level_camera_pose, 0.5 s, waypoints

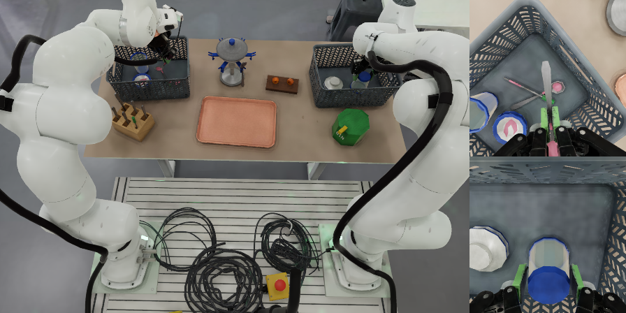R 515 982 842, 0 100 0, 100 0 3, 52. L -251 904 861, 9 99 14, 86 0 -51, 5. Camera 1047, 1 89 45, 100 -1 0
R629745461500600500600500503052 L437726465509599514586500449005

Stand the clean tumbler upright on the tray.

R629745461500600500600500503012 L438749465509598515586500449002
